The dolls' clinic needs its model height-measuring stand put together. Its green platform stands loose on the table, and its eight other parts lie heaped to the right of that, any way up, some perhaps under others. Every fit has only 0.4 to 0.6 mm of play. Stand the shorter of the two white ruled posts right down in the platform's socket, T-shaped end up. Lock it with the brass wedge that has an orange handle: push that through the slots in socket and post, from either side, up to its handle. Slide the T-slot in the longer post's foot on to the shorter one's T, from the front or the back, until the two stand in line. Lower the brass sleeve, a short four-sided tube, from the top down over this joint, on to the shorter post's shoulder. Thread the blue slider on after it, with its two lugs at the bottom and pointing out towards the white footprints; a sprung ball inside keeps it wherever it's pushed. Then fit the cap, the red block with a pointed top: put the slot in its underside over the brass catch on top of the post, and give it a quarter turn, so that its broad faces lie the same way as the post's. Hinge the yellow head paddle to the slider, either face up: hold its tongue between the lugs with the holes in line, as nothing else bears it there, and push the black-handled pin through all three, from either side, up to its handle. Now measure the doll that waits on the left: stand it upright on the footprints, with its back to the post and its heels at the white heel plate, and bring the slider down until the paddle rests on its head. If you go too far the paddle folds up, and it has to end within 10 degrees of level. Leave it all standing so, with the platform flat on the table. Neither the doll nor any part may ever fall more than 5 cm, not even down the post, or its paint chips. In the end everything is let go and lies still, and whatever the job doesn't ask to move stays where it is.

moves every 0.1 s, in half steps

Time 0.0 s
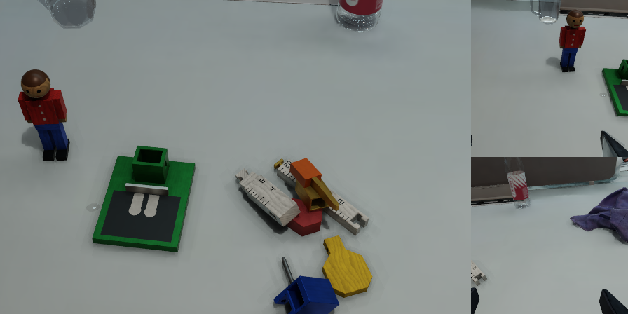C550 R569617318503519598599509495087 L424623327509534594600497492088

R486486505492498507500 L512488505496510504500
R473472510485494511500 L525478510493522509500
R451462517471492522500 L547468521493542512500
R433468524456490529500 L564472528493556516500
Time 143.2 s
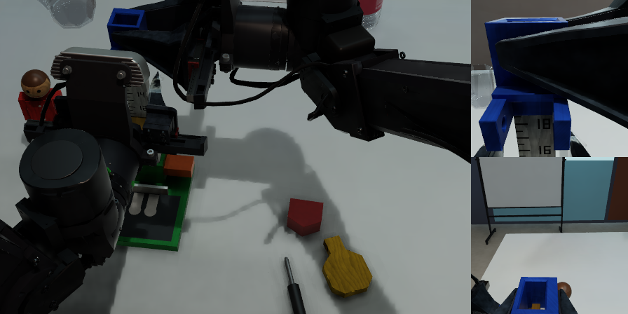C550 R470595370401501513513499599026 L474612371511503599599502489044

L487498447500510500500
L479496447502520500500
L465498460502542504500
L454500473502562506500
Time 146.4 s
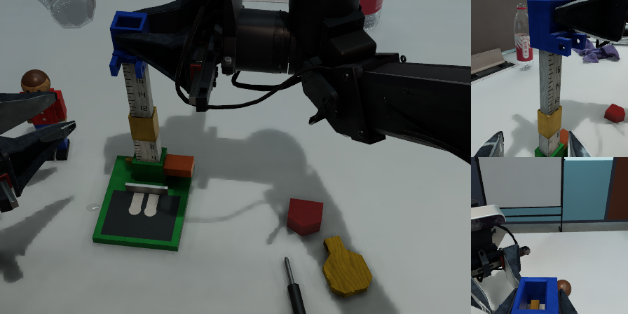C550 R471596370401501514514500599026 L457614362582507556556501417044

R502524500494498496490
R500522500494498496490
R500520500494498498490
R500514500
R500506498
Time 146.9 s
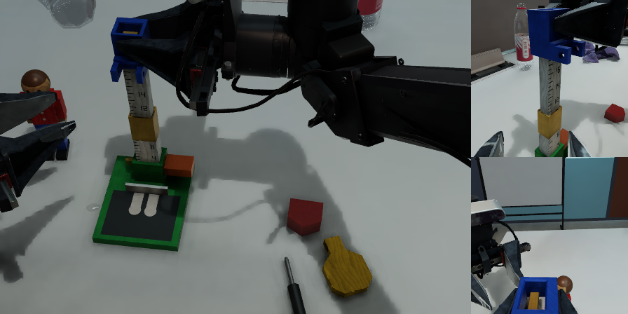C550 R471598370401502513513501599026 L457614362582507556556501417044

R500506498
R500504500
R500504500
R500504498
R500504500
R500504500
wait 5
R500506500502500500490
R500508500504500500490
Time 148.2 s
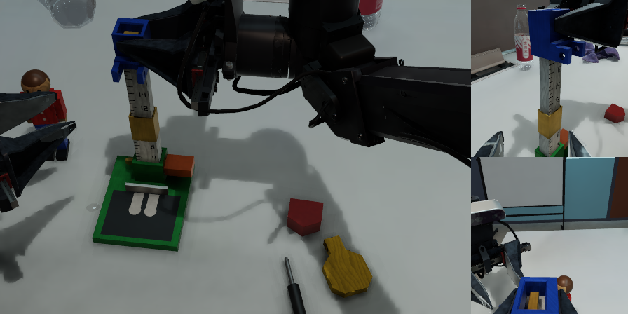C550 R471598371401501513513501599026 L457614362582507556556501417044

R500512500
R500514500
R500516500504502500490
R500518500
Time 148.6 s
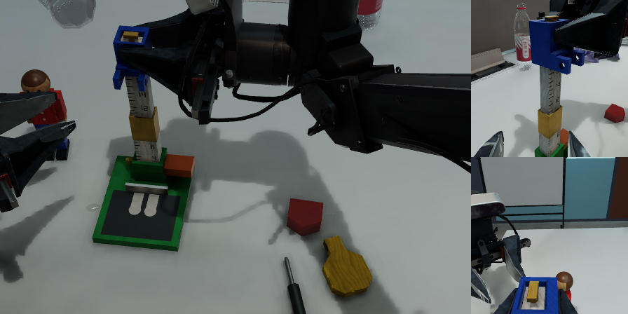C550 R471601370401501513513500599026 L457614362582507556556501417044

R500516502
R500516502
R502508502
hold
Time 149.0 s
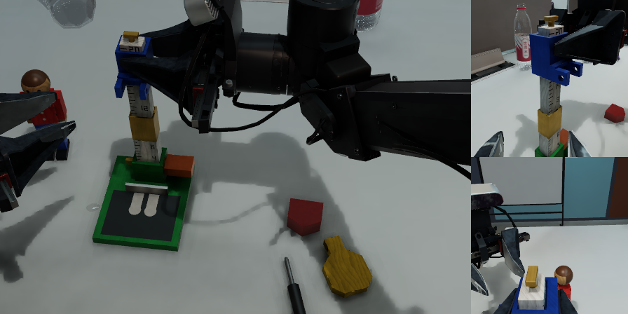C550 R471604370401501513513500599026 L457614362582507556556501417044

hold
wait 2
R500494500504500502515
R500490502506500502515
R500488502506500502512
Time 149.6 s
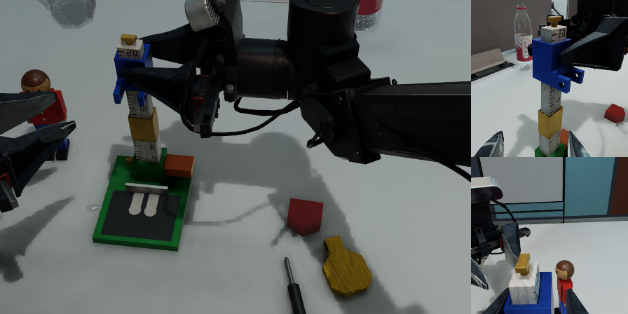C550 R471606370401502513513502599039 L457614362582507556556501417044

R500478502508502503500
R498476502508502503500
R498476502510502503500
R498476502510502503500
R498476502508502503500
R498476502508500503500
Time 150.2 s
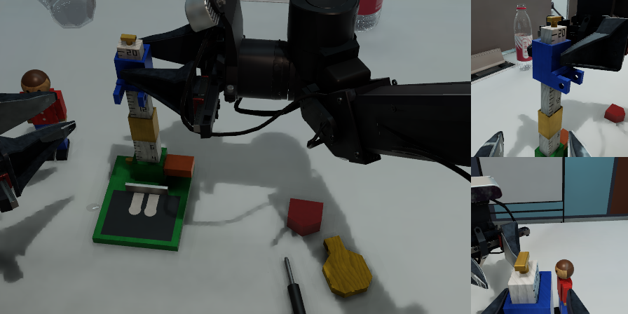C550 R471606370401502513513502599040 L457614362582507556556501417044

R498478500508500503500
R500480502508500503500
R500486502
R500490502
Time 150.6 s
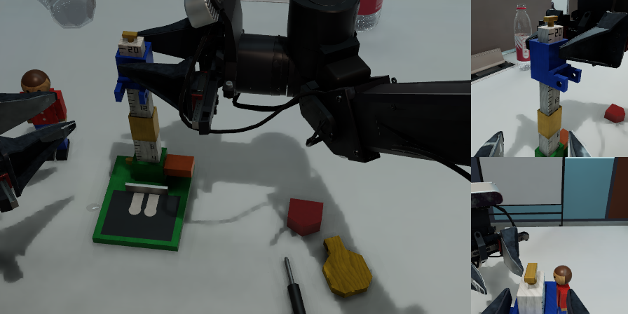C550 R471604371401501513513499599040 L457614362582507556556501417044

R502494500
hold
hold
hold
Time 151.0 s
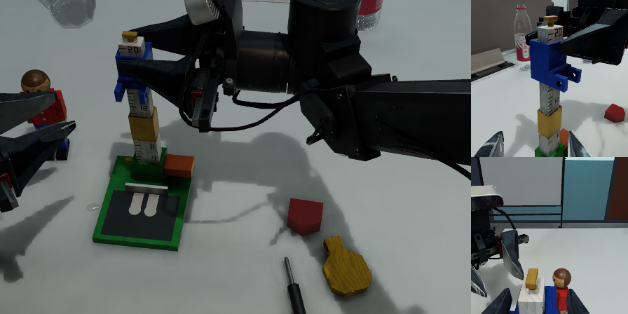C550 R471603371401500513513498599040 L457614362582507556556501417044

hold
R520504499498500500516
R540504495498500500516
R557506490504504496508
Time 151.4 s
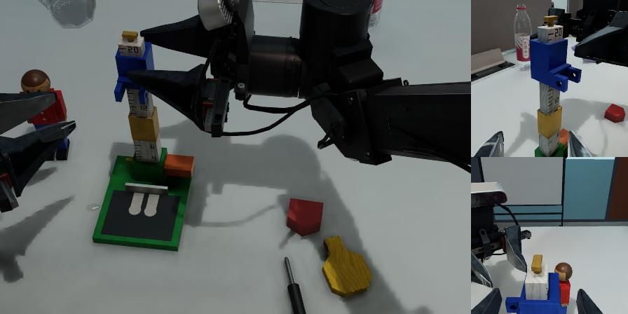C550 R475604370401501514514498599055 L457614362582507556556501417044

R569508489511510491500
R575522481528520474500
R579538475539530457500
R569548475546526439500
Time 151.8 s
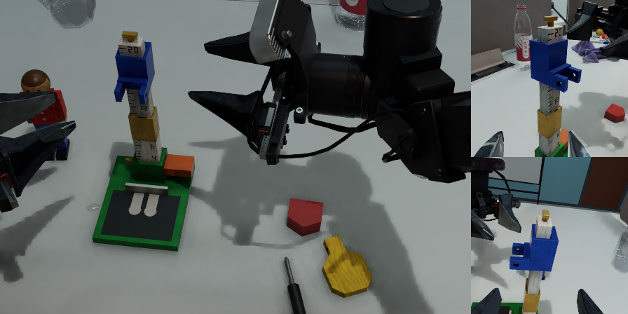C550 R490607366406515529525476594055 L457614362582507556556501417044

R563554478549522427500
R557560476545510417500
R551562477538500411500
R544560475532486410500
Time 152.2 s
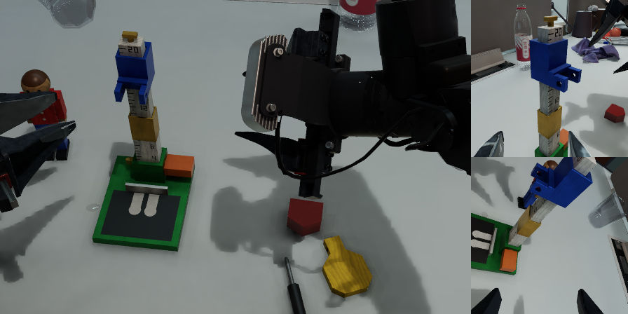C550 R500616362424548544508441580055 L457614362582507556556501417044

R540556475528478410500
R540556473524468410500
R538556473518464411500
R538558475512456411500
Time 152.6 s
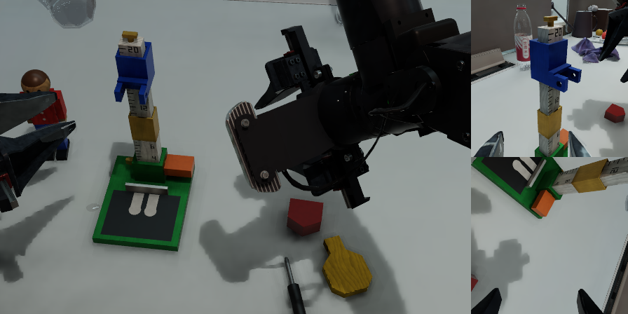C550 R506624358451576543458437565055 L457614362582507556556501417044

R538564473506450411500
R540568473500446414500
R540566475497442416500
R539566479493444424500
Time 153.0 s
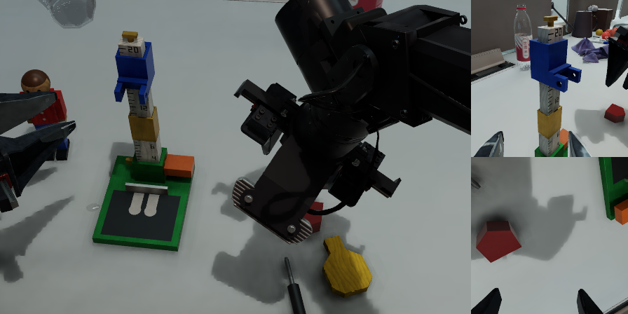C550 R513634355483592534414469541055 L457614362582507556556501417044

R535564482490448433500
R529556486489458451500
R525548488490468463500
R517530491493482478500
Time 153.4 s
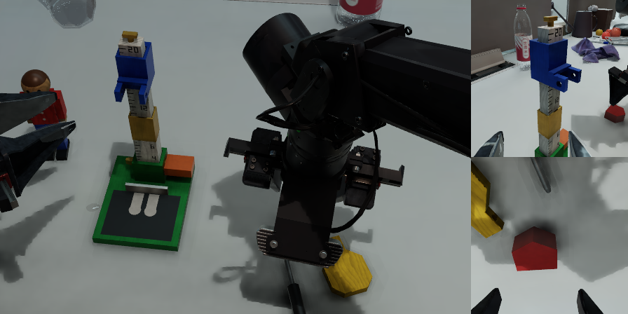C550 R518643354501596529402495519055 L457614362582507556556501417044

R509516491493492488500
R503510492494498494500
R505510492496500496500
R505512490494500494500
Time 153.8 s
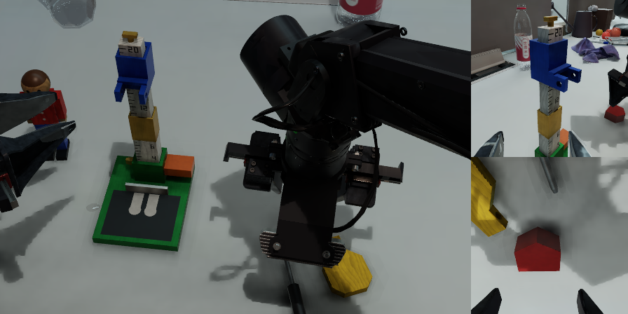C550 R518643354502596528401497517055 L457614362582507556556501417044

R505510490496500496500
R503508492
R504504496
hold
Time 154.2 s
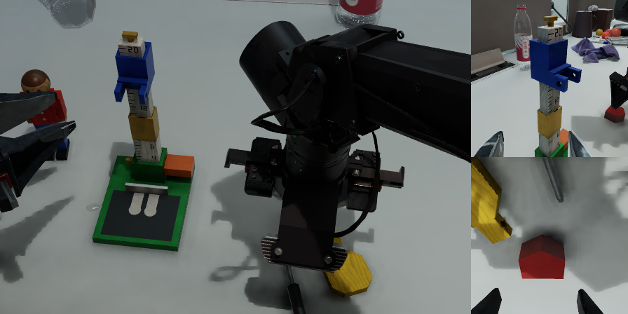C550 R519644353503596527401499517055 L457614362582507556556501417044

hold
R500518506
R499536512498500498500
R499548516
R501548518
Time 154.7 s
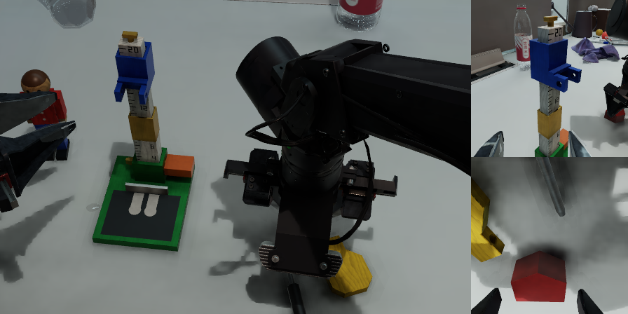C550 R518651354505597525401500517055 L457614362582507556556501417044

R499532518
R501526512
R500514506
R500506502
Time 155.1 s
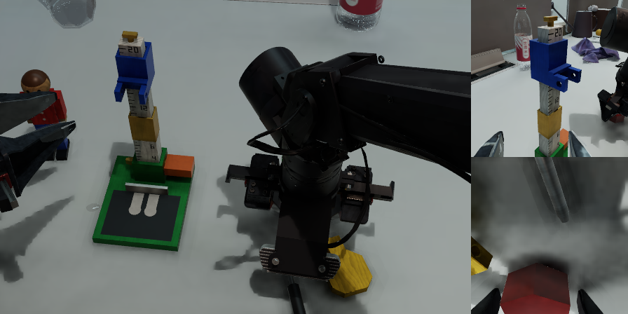C550 R519654356505596526401500517055 L457614362582507556556501417044

hold
hold
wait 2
R498500502502500500460
R498500502500500500460
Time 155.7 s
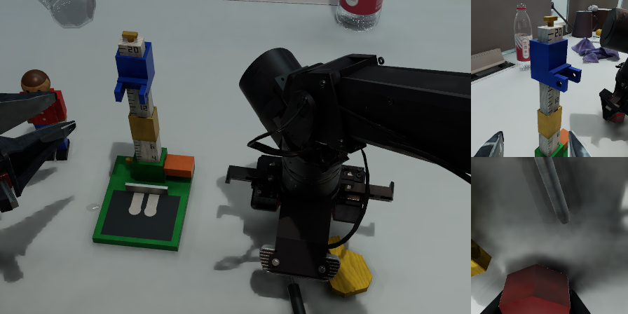C550 R519655356504596526401500517039 L457614362582507556556501417044

R500500500500500500460
R500500500500500500462
R500500500500500500462
R500500500500500500462
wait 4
R500480500 L510490499504492498508
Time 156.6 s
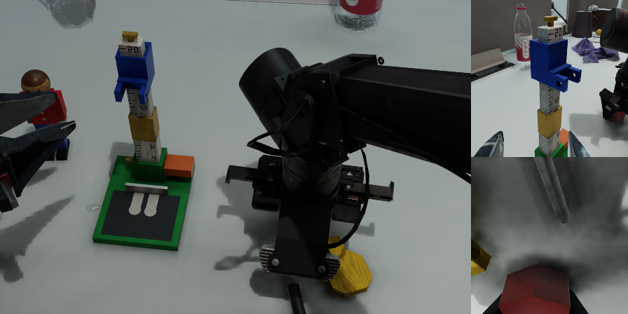C550 R519655356505596526401500517038 L457614362582507557557501418045

R500462500 L518478497506482496508
R498440500500502502490 L530474496509472489505
R496426500502504504490 L534476498511464485500
R484412503501518518490 L532480504509468483500
